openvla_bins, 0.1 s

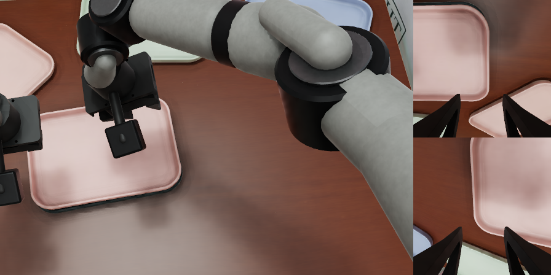R -97 -45 847, 30 34 89, -93 30 20, 43. L -271 9 812, -2 30 95, -98 16 -7, 44. Camera 837, 0 -46 -89

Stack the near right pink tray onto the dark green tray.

128 128 128 128 128 128 127 128 128 128 128 128 128 128
